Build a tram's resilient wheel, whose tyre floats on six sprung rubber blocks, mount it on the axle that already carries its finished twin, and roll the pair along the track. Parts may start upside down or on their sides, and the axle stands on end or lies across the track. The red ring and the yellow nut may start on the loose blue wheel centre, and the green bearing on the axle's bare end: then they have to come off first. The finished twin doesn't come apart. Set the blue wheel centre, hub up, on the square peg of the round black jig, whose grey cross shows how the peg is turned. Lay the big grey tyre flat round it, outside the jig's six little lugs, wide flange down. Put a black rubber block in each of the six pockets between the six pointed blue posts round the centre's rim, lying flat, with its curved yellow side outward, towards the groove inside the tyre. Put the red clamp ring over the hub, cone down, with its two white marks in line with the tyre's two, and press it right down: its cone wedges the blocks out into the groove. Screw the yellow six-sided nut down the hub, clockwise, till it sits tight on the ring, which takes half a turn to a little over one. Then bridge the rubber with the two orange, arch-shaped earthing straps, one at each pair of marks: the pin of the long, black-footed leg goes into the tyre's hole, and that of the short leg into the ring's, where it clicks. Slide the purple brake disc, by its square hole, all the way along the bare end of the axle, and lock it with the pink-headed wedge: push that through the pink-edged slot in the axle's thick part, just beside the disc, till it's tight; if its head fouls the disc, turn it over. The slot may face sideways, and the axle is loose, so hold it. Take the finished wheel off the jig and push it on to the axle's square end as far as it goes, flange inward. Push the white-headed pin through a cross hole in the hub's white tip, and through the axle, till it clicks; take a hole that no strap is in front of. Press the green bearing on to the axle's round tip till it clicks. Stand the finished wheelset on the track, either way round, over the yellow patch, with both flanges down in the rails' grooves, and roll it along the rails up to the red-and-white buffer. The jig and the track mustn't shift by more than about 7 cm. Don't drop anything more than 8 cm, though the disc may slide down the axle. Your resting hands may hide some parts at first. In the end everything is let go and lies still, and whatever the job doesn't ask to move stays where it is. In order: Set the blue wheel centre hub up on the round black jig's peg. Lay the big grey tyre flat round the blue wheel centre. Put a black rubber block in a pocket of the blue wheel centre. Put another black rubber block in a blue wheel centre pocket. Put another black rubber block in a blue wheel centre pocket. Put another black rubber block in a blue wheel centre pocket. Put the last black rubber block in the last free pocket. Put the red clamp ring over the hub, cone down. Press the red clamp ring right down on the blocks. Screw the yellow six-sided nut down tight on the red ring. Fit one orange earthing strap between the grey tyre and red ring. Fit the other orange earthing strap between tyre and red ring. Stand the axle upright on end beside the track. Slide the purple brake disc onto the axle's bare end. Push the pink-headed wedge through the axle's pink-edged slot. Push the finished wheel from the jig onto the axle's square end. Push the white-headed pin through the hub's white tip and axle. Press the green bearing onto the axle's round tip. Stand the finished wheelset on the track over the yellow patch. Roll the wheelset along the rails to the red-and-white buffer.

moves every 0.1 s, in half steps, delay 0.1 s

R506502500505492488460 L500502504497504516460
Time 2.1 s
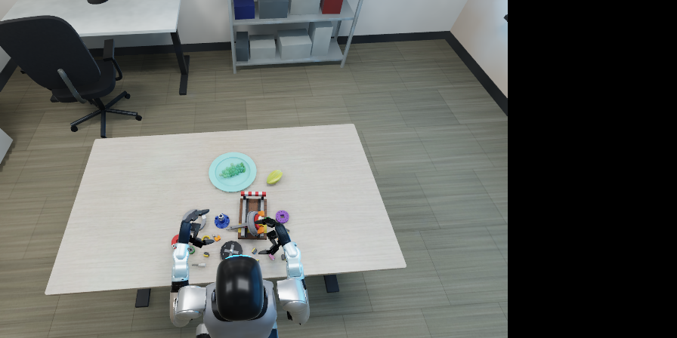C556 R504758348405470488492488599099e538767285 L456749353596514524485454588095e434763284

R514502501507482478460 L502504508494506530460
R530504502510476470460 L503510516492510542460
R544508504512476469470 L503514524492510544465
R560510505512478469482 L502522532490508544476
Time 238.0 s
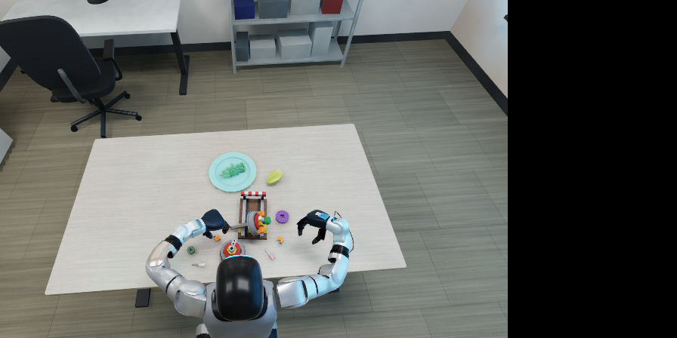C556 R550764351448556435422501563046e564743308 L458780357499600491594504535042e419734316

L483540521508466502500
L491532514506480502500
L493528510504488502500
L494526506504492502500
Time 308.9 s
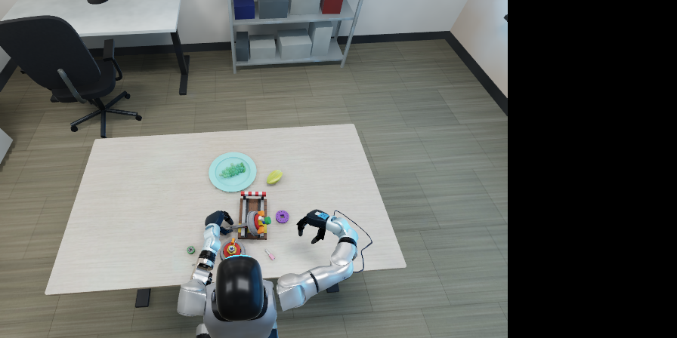C556 R550764350449555434421501562041e567726312 L472794371558581494505503600022e450760310

L508514500
L508514498
L506508500
L504504500
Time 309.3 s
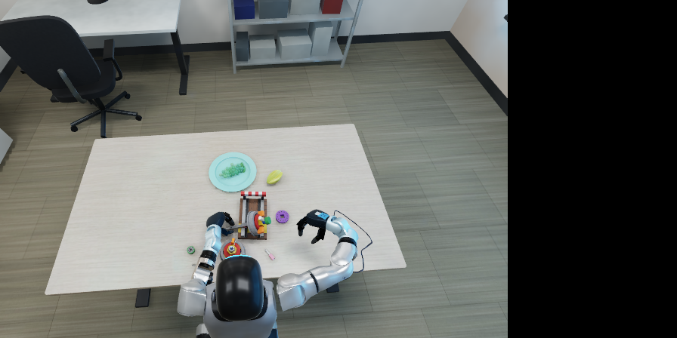C556 R550764350449555434421501562041e567726312 L473797371558582494505504600022e450759310

hold
hold
L502500500500498500476
L502500500500498500476
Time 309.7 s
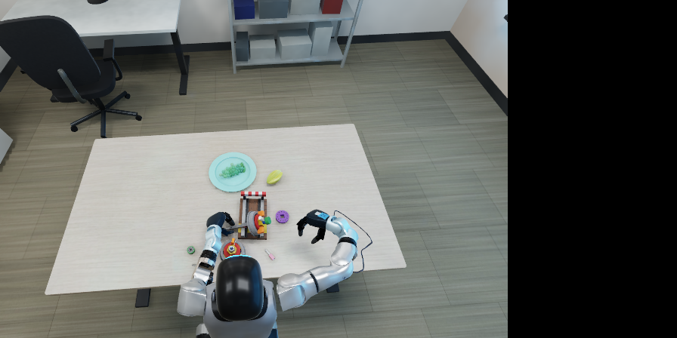C556 R550764350449555434421501562041e567726312 L473797371558582494505503600020e450759310

L502500500500500500486
L500498500500500500493
L500498500500500500493
L500498500500500500493
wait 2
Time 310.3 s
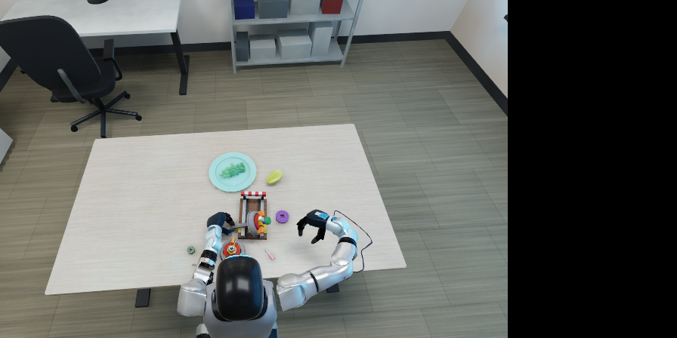C556 R550764350449555434421501562041e567726312 L474797371558582494505503600010e451759310

hold
hold
L500490500
L500480500
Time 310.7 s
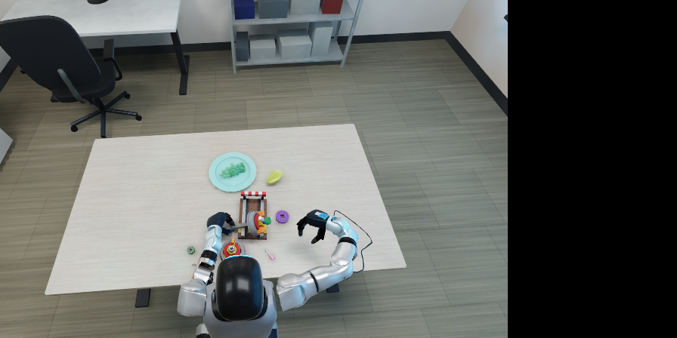C556 R550764350449555434421501562041e567726312 L474797371558581494505504600010e451759310

L500474502
L500472502500500498493
L504466502
L506458500
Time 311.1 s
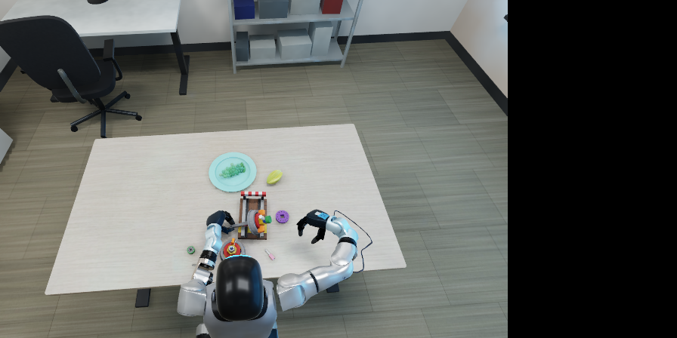C556 R550764350449555434421501562041e567726312 L474793371559581494505504600010e450760310

L508454500
L510452501
L512454501500500498493
L516452503
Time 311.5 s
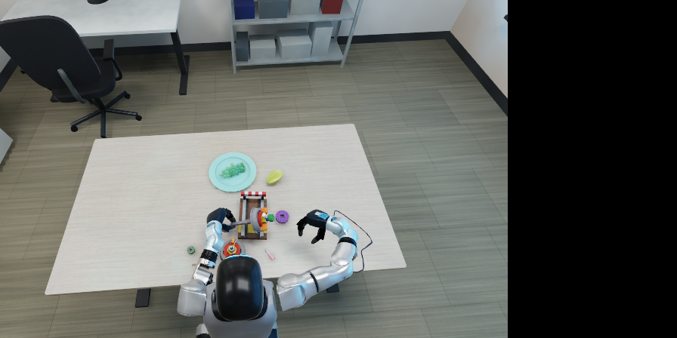C556 R550764350449555434421501562041e567726312 L476785371559580493505505600010e450760310

L520452503
L520454503
L524454501
L526456501502498498494
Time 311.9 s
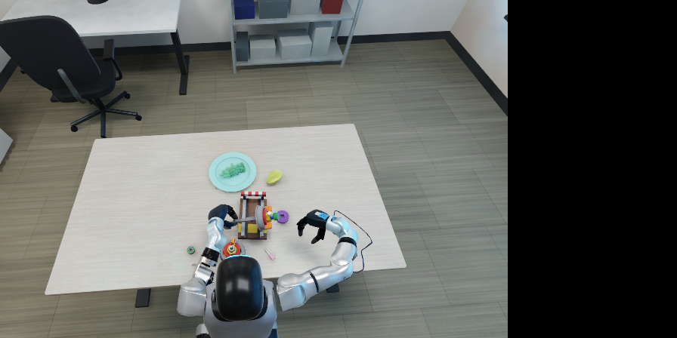C556 R550764350449555434421501562041e567726312 L479778371560580493506504600010e451759311

L528458501
L528460501
L518474501
L508486500
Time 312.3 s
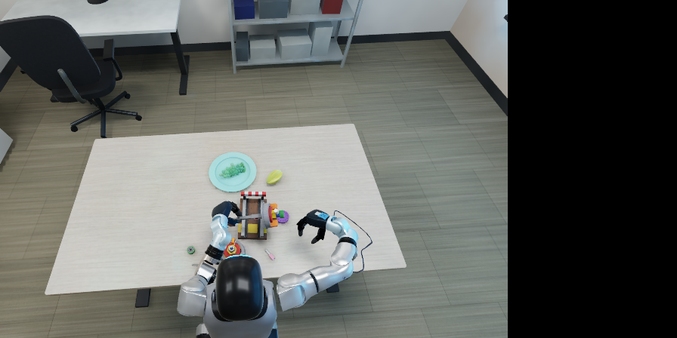C556 R550764350449555434421501562041e567726312 L483771371561579494505504600010e453757314

L500496502
L500496502
L500496502
L500496502
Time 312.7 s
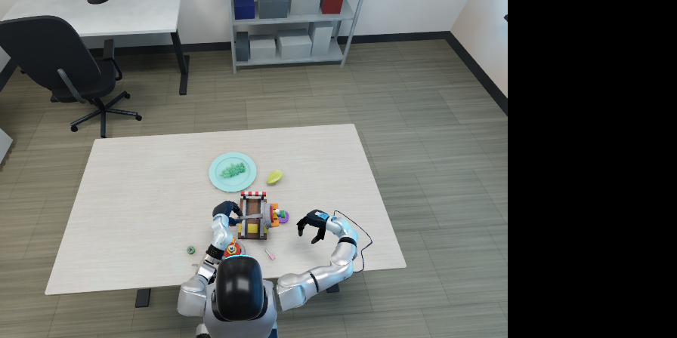C556 R550764350449555434421501562041e567726312 L484770371561579494505504600010e454757314

L500496502
L500496504
L500496504
L500498504
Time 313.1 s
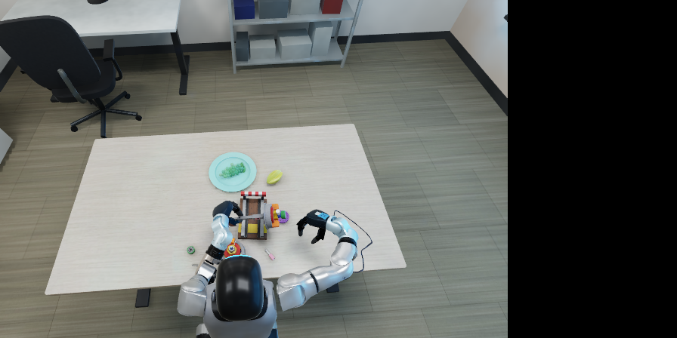C556 R550764350449555434421501562041e567726312 L484770371561579494505504600010e454757314

hold
hold
hold
hold
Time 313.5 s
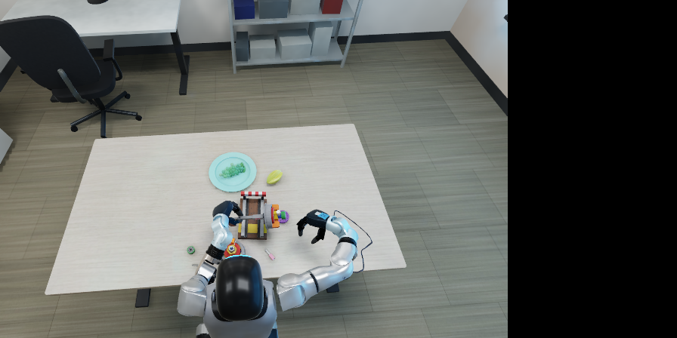C556 R550764350449555434421501562041e567726312 L484770371561579494505504600010e454757314

L500496502
hold
hold
hold
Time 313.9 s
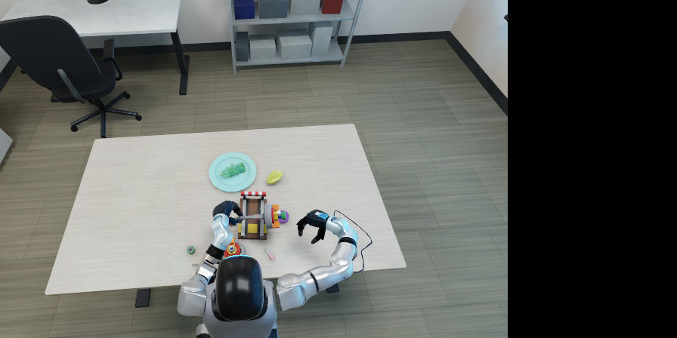C556 R550764350449555434421501562041e567726312 L484770371560579494505504600010e454757314

hold
hold
hold
hold
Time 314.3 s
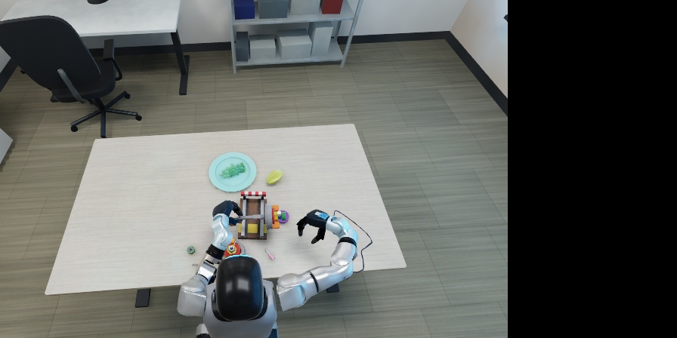C556 R550764350449555434421501562041e567726312 L484770371560579494505503600010e454757314

hold
hold
hold
hold
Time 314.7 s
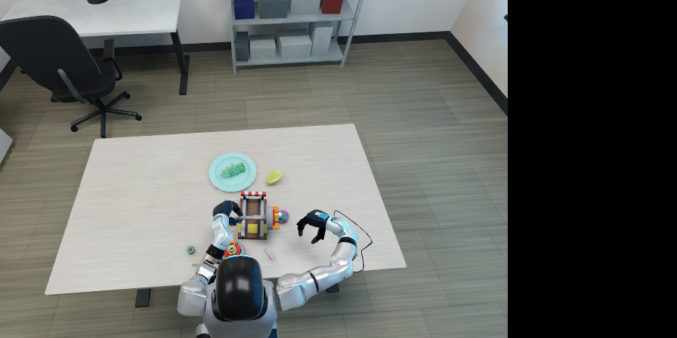C556 R550764350449555434421501562041e567726312 L484770371561579494505503600010e454757314

hold
hold
hold
hold
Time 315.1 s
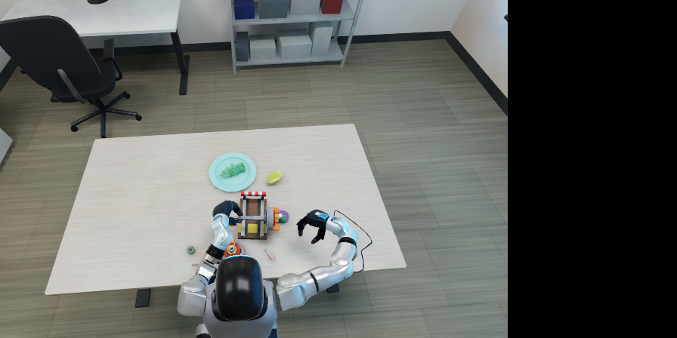C556 R550764350449555434421501562041e567726312 L484770371561579494505503600010e454757314

hold
hold
hold
hold
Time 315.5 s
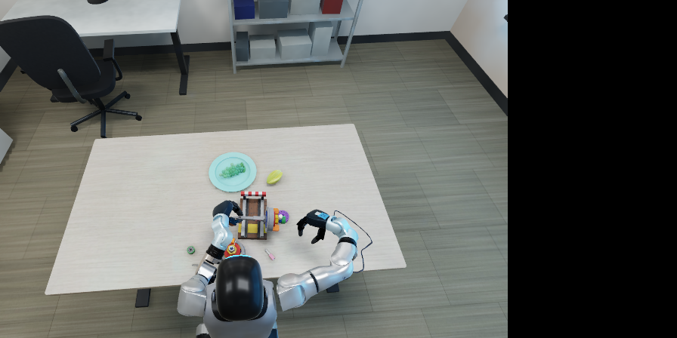C556 R550764350449555434421501562041e567726312 L484770371561579494505503600010e454757314

hold
hold
hold
hold
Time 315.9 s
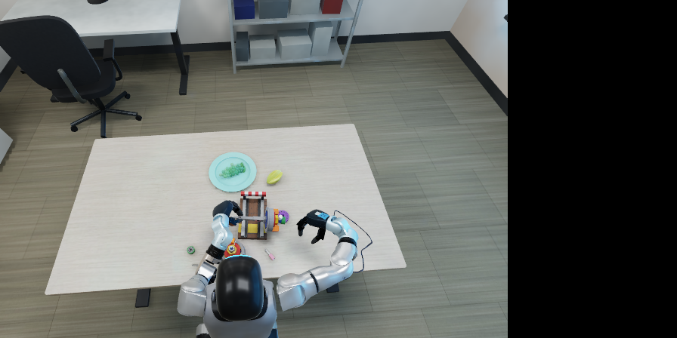C556 R550764350449555434421501562041e567726312 L484770371561579494505503600010e454757314

hold
hold
hold
hold
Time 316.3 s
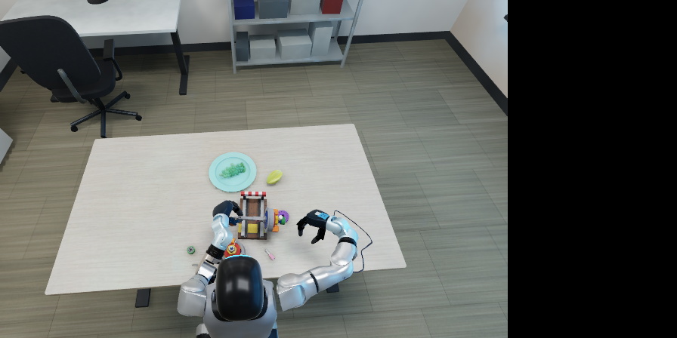C556 R550764350449555434421501562041e567726312 L484770371561579494505503600010e454757314

hold
hold
hold
hold
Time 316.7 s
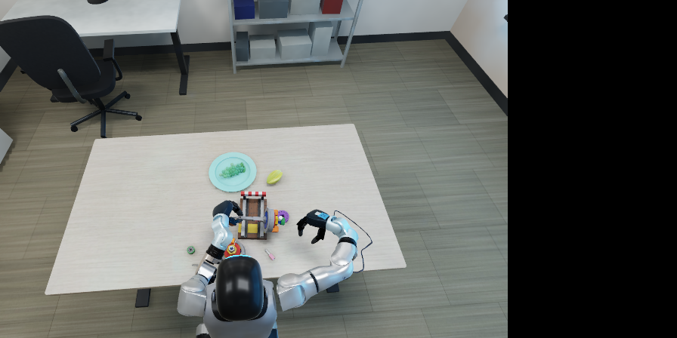C556 R550764350449555434421501562041e567726312 L484770371561579494505503600010e454757314

hold
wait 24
L502480500499504510494
L504460500501506520494
L510448499503514528494
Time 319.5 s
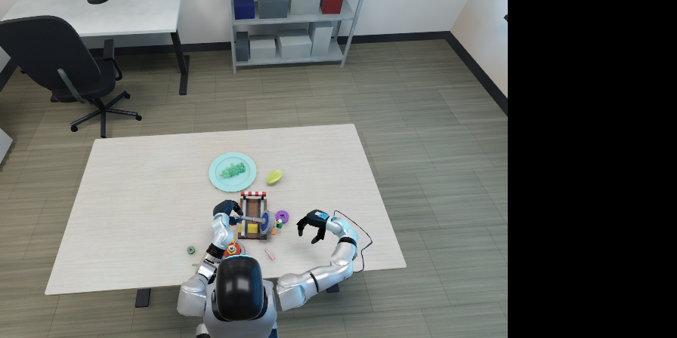C556 R550764350449555434421501562041e567726312 L485767371558581494506503600010e454755316

L510450497501518528494
L514456497501526528494
L516460497501528528494
L516466497503532528494
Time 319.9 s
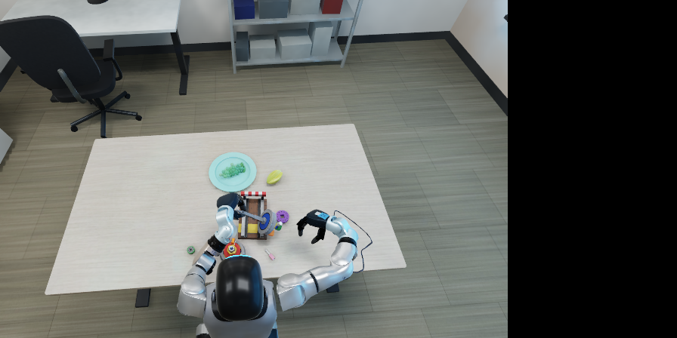C556 R550764350449555434421501562041e567726312 L487757371543590489520502598010e453749323

L516470499505532528494
L516472499505534526494
L516474497505534524494
L514476499507534522494
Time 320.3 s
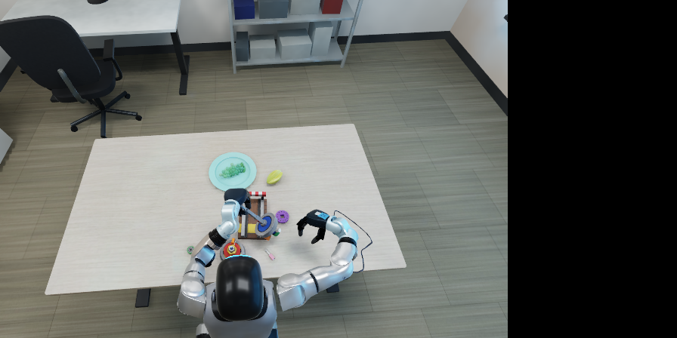C556 R550764350449555434421501562041e567726312 L491751371525596486540503592010e453742327

L516476499507534520494
L516478501509532520494
L514478501511532521494
L512480501515530521494
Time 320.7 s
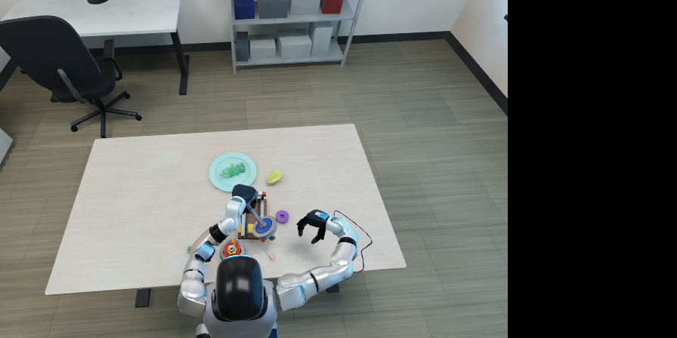C556 R550764350449555434421501562041e567726312 L495746370509599489559504581010e453738330

L512478503517530521494
L510482503521524523494
L506484504523518525494
L500490506517508517494
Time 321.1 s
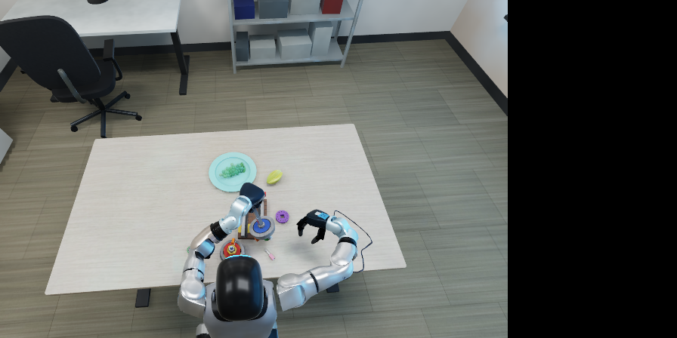C556 R550764350449555434421501562041e567726312 L498744369493600500573505568010e453734331

L496492508510500507494
L494494508
L494492508
L494494508
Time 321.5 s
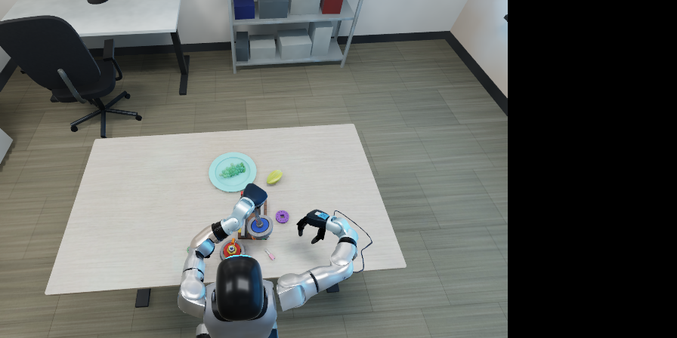C556 R550764350449555434421501562041e567726312 L498743369487599505575506566010e453733332

L494494508
L494494508
L494494508
L494494508
L494494508
L494494506
L496496504
L498498504
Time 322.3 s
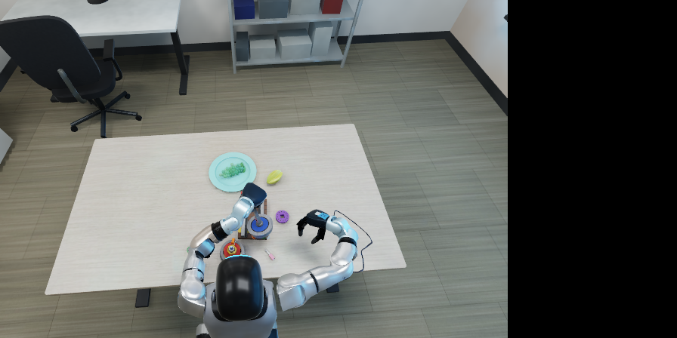C556 R550764350449555434421501562041e567726312 L498743369488599506574506567010e453733332

hold
hold
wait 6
L498500500511500511494
L494502500523500521494
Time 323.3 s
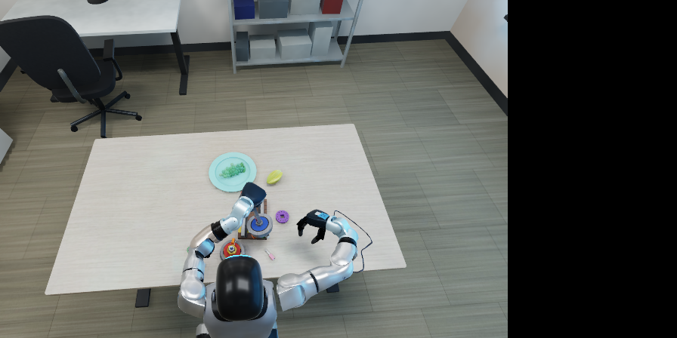C556 R550764350449555434421501562041e567726312 L497743370487599506574505568010e453733332

L492504500531500530494
L492506498532500532494
L494510498525500525494
L494514500519500519494
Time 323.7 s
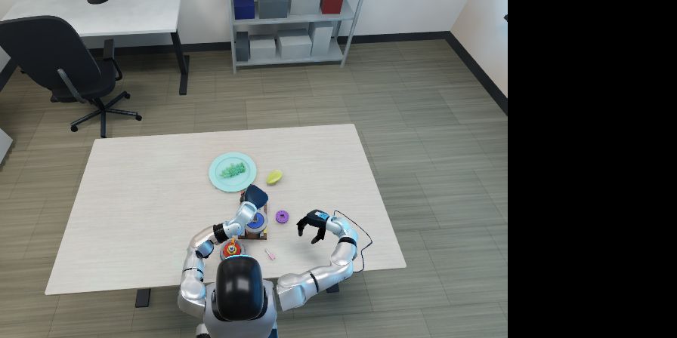C556 R550764350449555434421501562041e567726312 L496743370473594523573505568010e453733332

L496512500509498511494
L496516498504498506494
L498518498
L500522498
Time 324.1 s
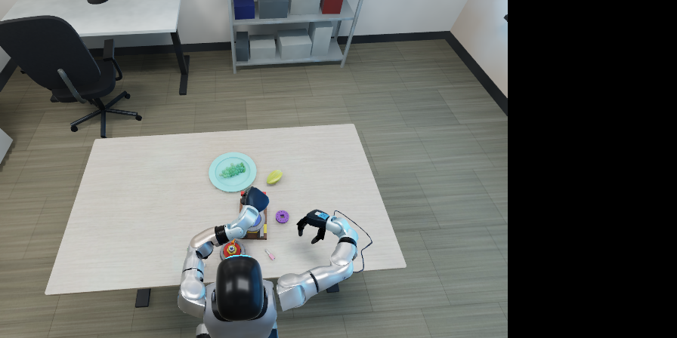C556 R550764350449555434421501562041e567726312 L496745370467590528572505569010e453734331

L500514498
L500508498
L498506498
L498506498
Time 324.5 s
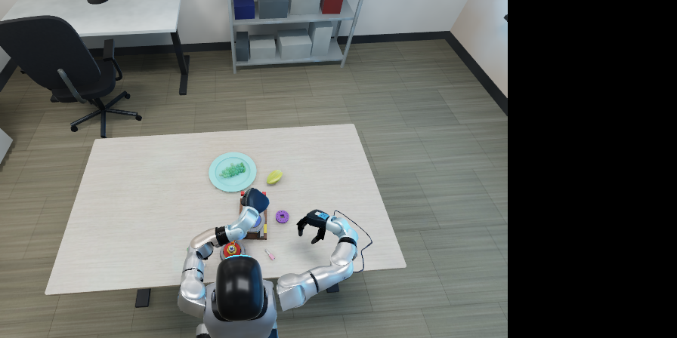C556 R550764350449555434421501562041e567726312 L496747370467590528572505569010e453735331

L500506498
L498506498
L498506498
L498506498
L498506498
L498506498
L500504498
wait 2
